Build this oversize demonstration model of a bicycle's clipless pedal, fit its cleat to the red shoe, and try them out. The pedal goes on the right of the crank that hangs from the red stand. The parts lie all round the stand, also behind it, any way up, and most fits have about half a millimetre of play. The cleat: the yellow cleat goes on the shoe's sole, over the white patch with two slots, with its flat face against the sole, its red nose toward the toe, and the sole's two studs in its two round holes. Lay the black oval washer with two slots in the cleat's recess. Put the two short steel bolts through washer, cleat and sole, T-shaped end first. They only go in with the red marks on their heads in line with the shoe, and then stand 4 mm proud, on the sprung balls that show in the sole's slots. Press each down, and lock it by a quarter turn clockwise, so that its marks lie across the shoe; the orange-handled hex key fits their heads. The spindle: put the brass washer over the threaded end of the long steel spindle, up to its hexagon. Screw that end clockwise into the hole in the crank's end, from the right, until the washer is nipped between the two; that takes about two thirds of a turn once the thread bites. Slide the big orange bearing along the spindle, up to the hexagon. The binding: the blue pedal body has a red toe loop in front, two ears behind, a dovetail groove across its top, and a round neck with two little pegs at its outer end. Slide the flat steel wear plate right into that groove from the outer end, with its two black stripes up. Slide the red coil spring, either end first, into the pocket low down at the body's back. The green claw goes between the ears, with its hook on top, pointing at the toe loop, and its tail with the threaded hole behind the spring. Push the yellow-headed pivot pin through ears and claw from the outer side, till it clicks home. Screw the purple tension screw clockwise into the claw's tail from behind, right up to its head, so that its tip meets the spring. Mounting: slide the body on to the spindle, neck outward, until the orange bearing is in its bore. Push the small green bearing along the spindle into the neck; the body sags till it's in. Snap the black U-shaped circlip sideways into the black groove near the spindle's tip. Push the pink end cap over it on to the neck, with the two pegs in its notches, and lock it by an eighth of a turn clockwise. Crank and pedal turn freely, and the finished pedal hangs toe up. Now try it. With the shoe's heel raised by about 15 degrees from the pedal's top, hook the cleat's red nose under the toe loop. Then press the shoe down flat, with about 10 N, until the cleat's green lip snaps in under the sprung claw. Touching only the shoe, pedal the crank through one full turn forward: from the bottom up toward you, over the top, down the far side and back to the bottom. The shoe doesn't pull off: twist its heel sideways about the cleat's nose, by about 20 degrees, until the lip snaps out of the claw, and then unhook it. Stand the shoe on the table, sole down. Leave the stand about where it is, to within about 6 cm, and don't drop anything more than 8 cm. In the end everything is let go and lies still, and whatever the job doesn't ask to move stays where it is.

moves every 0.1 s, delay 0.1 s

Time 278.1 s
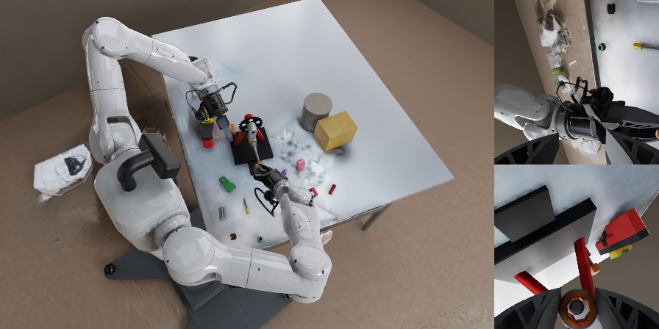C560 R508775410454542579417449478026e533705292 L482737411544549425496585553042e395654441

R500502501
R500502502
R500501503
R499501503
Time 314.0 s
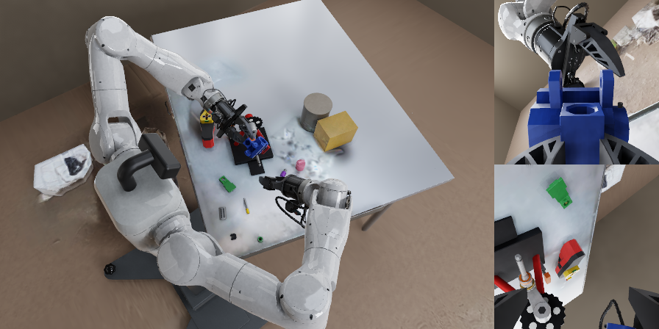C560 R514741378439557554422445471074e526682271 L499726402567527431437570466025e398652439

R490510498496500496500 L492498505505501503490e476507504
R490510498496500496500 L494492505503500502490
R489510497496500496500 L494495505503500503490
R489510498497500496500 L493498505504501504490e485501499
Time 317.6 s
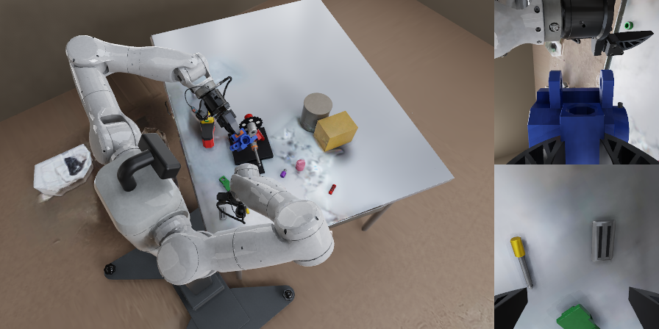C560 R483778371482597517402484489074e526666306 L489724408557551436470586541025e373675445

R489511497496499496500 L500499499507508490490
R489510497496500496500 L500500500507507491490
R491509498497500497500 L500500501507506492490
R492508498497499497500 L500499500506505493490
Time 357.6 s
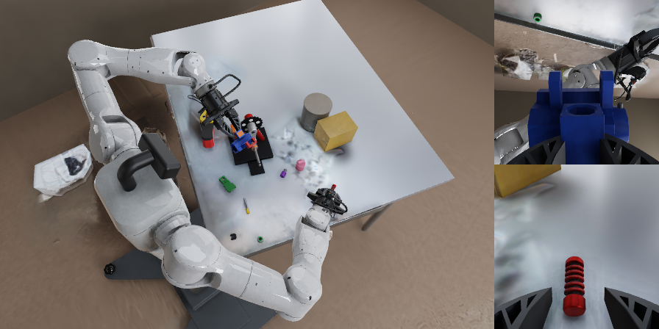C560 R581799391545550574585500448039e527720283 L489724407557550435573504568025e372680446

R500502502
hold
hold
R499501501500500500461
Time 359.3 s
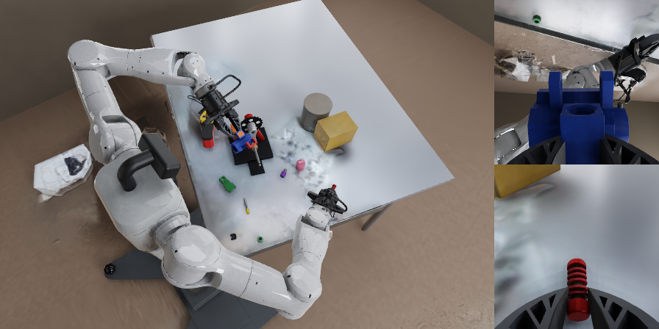C560 R581800392546550574585500448015e528721284 L489725407558552437571505570025e372680446

L502506493504488507490
L502506491504487508490
L502505490505487508490
L502506491505487509490
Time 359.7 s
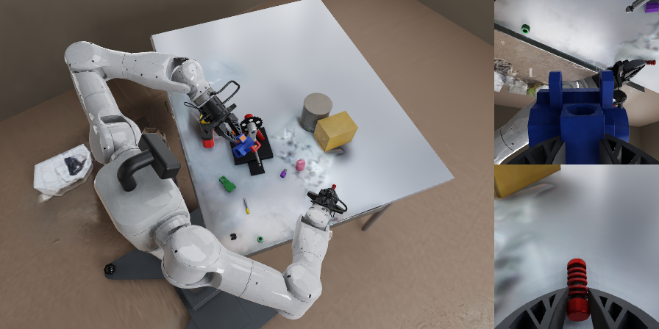C560 R581800392546550574585500448015e528721284 L490728405562562451556509582025e370679445

L502507490505487509490
R500496500 L502508491504486509490
R500492500 L501508490503486510490
R499488503500499498490 L501506492502490508490
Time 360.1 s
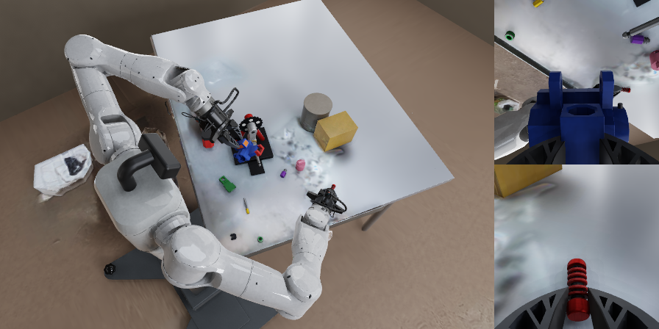C560 R581799392545550574585500448015e528721284 L491732402561572468535512593025e374672445

R498485506501498497490 L501504494502494506490
R495485508501497497490 L502504496502494505490
R496485507500497497490 L502504496502493505490
R499490504 L501502497501496503490
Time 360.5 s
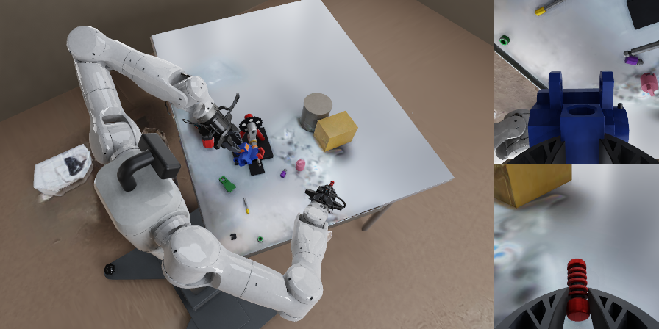C560 R578795394544549575587497451015e528719283 L491734400557579476522513597025e381664444

R498491505500498497490 L501501498501498502490
R495491507500497496490 L501501498501496503490
R493489510501496496490 L502501498501495503490
R494489511501496496490 L502501498501496503490
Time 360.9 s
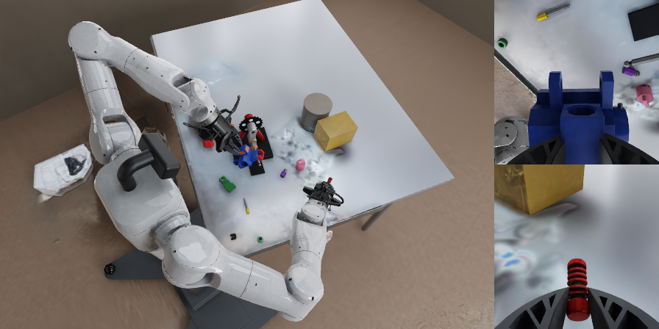C560 R576792396543547577589493455015e528718283 L491735399554582480515514598025e385659442

R493489511501496496490 L502502499501496503490
R492489512500495496490 L502502499501495503490
R496492508500497497490 L502501499501497502490
R496492508501497497490 L502500499500498501490
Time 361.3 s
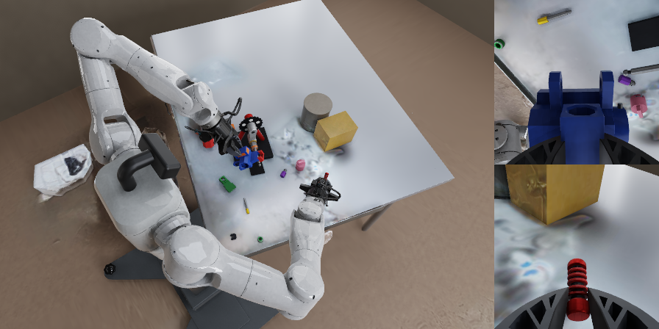C560 R573790399541545579591489459015e528718283 L491736398551584484508514599025e388655440

R493492509501496496490 L502501499500496502490
R491489511501496496490 L502502498500495503490
R492489511501496496490 L502502498500495503490
R492489511501495495490 L502502499500495503490
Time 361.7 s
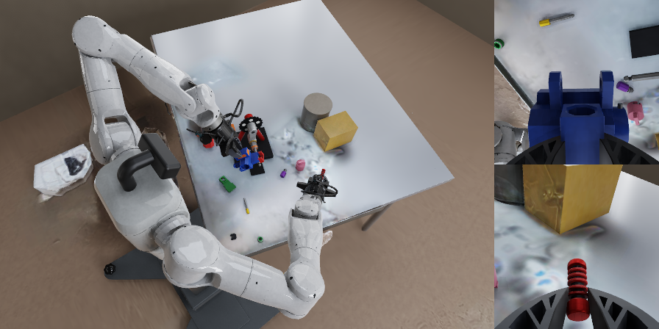C560 R570787403539543582592484465015e529717284 L491737397549586486502515599025e392651438

R492490511500495495490 L502502499500496503490
R495492508500497497490 L502500499500498502490
R495492507501497497490 L502501499500497502490
R493491508501496495490 L502502498500495504490
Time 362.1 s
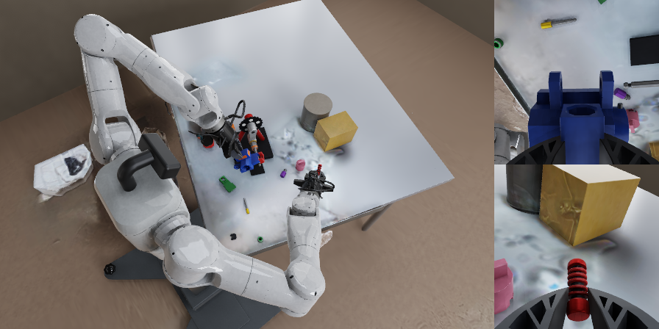C560 R567784406536541584593479470015e529717285 L492738396546588488496516599025e396648436

R490489510501496495490 L502503498500495504490
R490489510501496495490 L502503498500495503490
R491489509501495495490 L501503498499495504490
R493491507501496496490 L501502498500496503490
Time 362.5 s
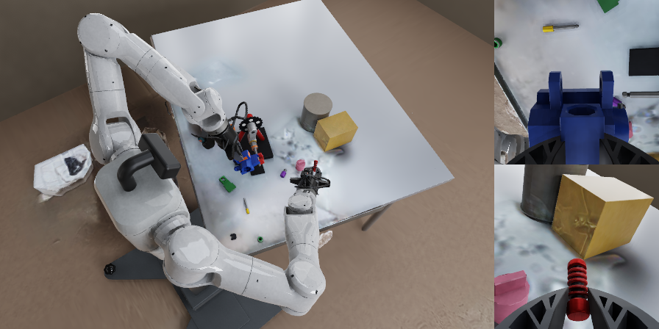C560 R563781409534538586593473476015e529716286 L492739395541591490487516598025e400645433

R493490507501496496490 L502502499500496503490
R491490508501496495490 L502503498499495504490
R490489509501495494490 L502503498499495504490
R489489509501495494490e503493505 L501503498499495504490
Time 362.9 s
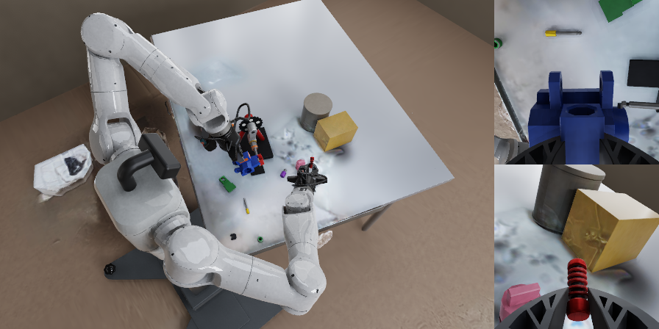C560 R559779411531535588592467481015e530715286 L492740394537593492479517596025e404643431

R490488509501495494490e503492505 L501503498499494504490
R493491506500496496490 L502502498500496502490
R494492505501497496490 L502502498499497502490
R492490506501496494490 L501503498498495504490
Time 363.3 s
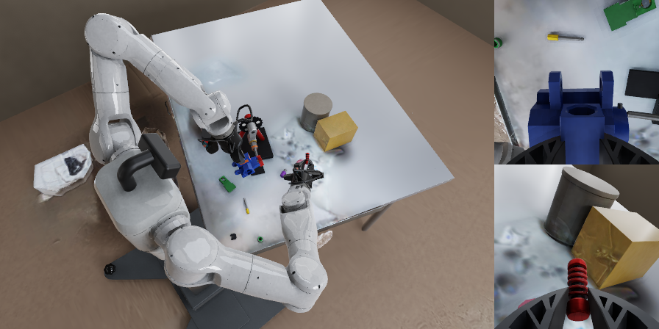C560 R555776414528533590591460487015e531713287 L492741393533594493472517594025e407641429

R490489507501495494490 L501504498498494505490
R490488507501494494490 L501504497498494504490
R492490505501496495490 L502503498499495503490
R491490504501496494490 L501503498498495504490
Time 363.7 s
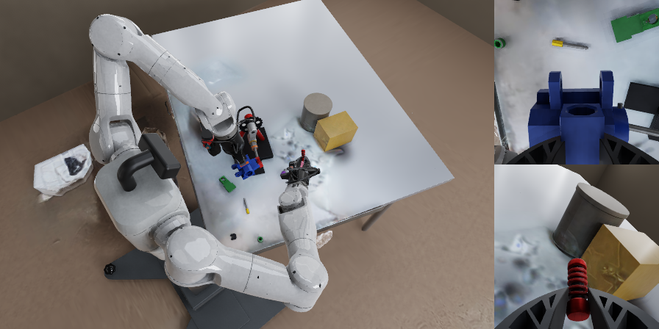C560 R551773416524530592588453493015e531712288 L492743392528596492463519591025e411640427

R490489504501495492490 L501503497497493505490
R490489504501494492490 L501504497497493505490
R491489503502495493490 L502504498498493505490
R491488502502495493490 L501505498497493505490
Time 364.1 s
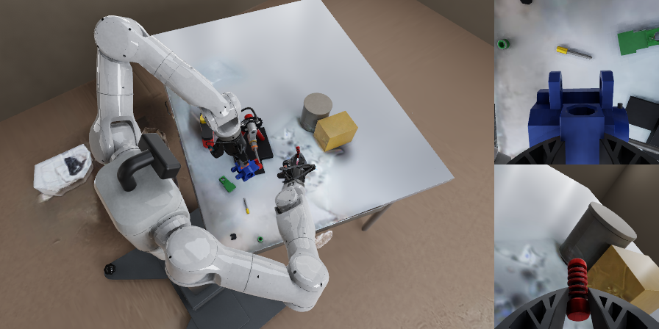C560 R546769417519526595583444499015e531711288 L492744391522597490453519586025e415640425

R491488502501494492490 L501505498497493504490
R491488503501494491490 L500505498496492505490
R492489502502495493490 L500504498497493505490
R491489501502495493490 L500504499496493505490
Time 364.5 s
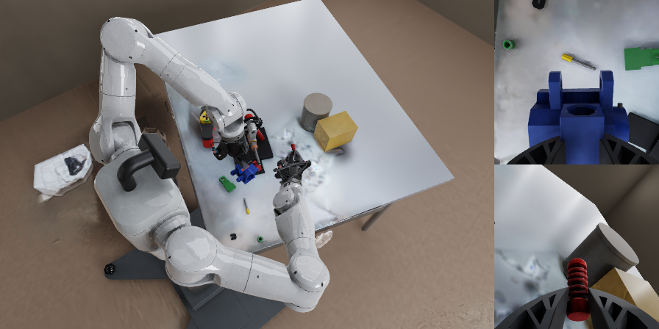C560 R541766418514523596576435505015e531710287 L492745389516598487442520579025e418640425

R491488500502495491490 L500505498495492505490
R491488499502495490490 L500505498495492505490
R494491499502496493490 L500504499497494504490
R494491499502496493490 L500504500497494504490
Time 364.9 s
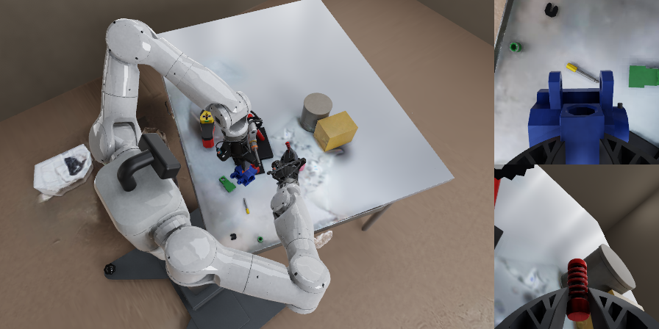C560 R537762418509519598567426509015e531708286 L492746388511598482433521571025e421641425

R492489498502495491490 L499504499495492504490
R491487497502494490490 L499505498494491505490
R495490498502496494490 L500504499496494504490
R495491498502497494490 L500504500496494503490
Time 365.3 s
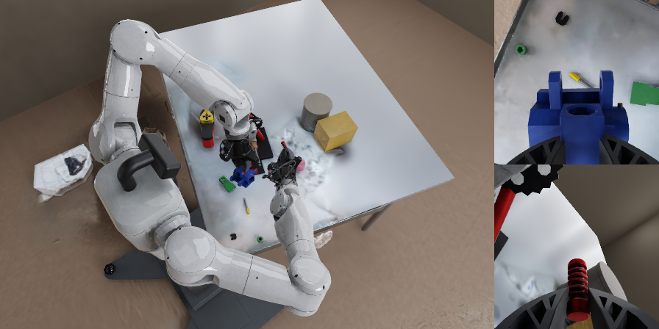C560 R533759417503516599557419512015e531707285 L492748387508597476425522562025e422643426

R493490497502495491490 L499504499495492504490
R492488496502494490490 L498504500494491504490
R496491497502496493490 L499503500496494503490
R495491496503497494490 L499503501495494503490
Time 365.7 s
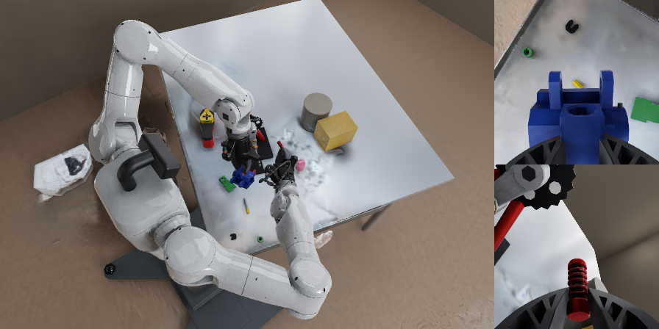C560 R529756415498514599547412513015e531706283 L491749386506595469418522553025e423645428

R493490494503496491490 L499503500494493503490
R492489494503495490490 L498503500493492504490
R496491496502496494490 L499502500495494503490
R496491496502496494490 L499503501496494502490
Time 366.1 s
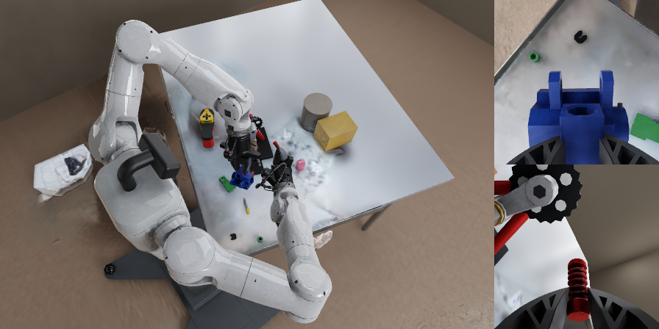C560 R526753413493511599535407513015e531704281 L491749386505592462412522543025e423647430

R494490494503495491490 L498503500494492503490
R492489493503495491490 L497503500493492503490
R495491495502497494490 L497503501495494502490
R495490495503497494490 L497502501495494502490
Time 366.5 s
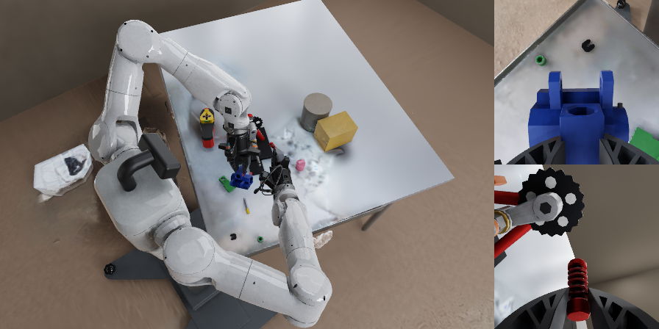C560 R523751411487509599525404512015e530703279 L490750386505590456408522533025e422649433

R493490493504495492490 L497502500493493503490
R493490492504495491490 L497502501493492503490
R495491494503497493490 L497502501495493502490
R494490494503496493490 L497501501494494501490
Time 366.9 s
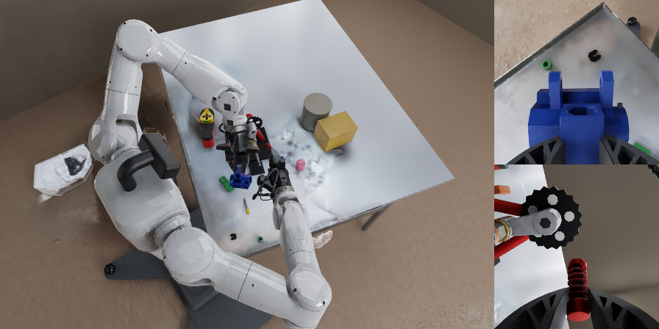C560 R519747408481506598513401509015e529702276 L489751386508585448405521521025e419651436

R493489493503496492490e499492495 L496501501493493501490
R494489493503496492490 L496501501493492502490
R494491494503496492490 L496501501494493502490
R494490493504496493490 L497501502494494501490
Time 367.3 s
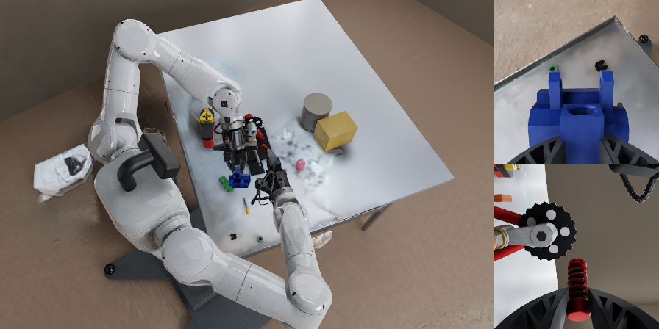C560 R516744405476505597501400505015e529700274 L488750386512580442403521510025e415654439

R493489493504496493490 L496501502494493501490
R493489493504496492490 L496501501493493501490
R493489494504496492490 L496501502493493501490
R493489494503496493490 L495500502493493501490
